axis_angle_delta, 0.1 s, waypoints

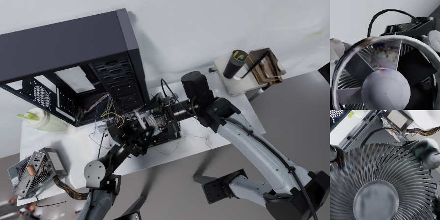R 306 -11 293, 8 95 -30, -72 -15 -68, 98. L 304 7 284, 46 -87 19, -66 -19 72, 93. Camera 149 -10 771, 35 -12 -93, -33 -95 0

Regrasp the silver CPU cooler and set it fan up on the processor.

right position: -0.6 -9.5 3.1; rotation: 0.01 -0.12 -0.99 12.6; gripper: 9.8
left position: 0.6 0.5 0.1; rotation: 0.49 -0.04 0.87 2.6; gripper: 7.5
